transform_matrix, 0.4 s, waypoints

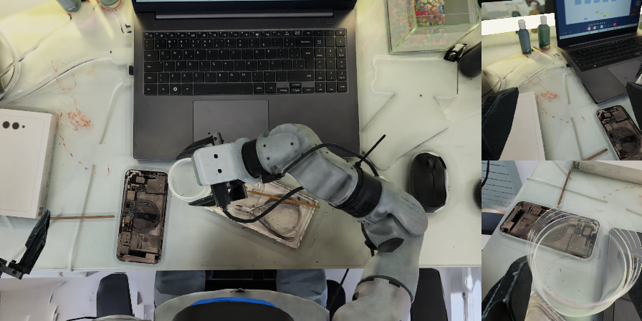R 204 73 82, -23 83 -50, 97 26 -2, 63. L 166 283 188, 89 -37 -28, -37 -93 4, 82. Camera 161 6 862, 9 -1 -100, 0 -100 1
right matrix: -0.115 0.966 -0.230 0.204 0.488 0.257 0.834 0.073 0.865 -0.017 -0.501 0.082; gripper: 0.063
left matrix: 0.272 -0.371 0.888 0.166 -0.064 -0.928 -0.368 0.283 0.960 0.044 -0.276 0.188; gripper: 0.082

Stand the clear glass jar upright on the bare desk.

right matrix: -0.116 0.966 -0.230 0.205 0.488 0.257 0.834 0.078 0.865 -0.016 -0.502 0.073; gripper: 0.046
